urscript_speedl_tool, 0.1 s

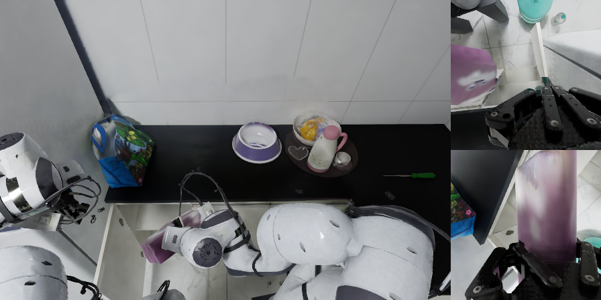R -157 885 394, -34 81 49, 49 59 -64, 66. L -449 720 367, 1 100 -1, -100 1 8, 0. Camera 1389, 0 74 67, 100 0 0

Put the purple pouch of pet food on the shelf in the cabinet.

speedl(in_tool([-0.015, 0.036, 0.129, 0.00, 0.00, 0.00]), a=5) # right
rq_move(171) # right
speedl(in_tool([0.000, 0.000, 0.000, 0.00, 0.00, 0.00]), a=5) # left
rq_move(255) # left
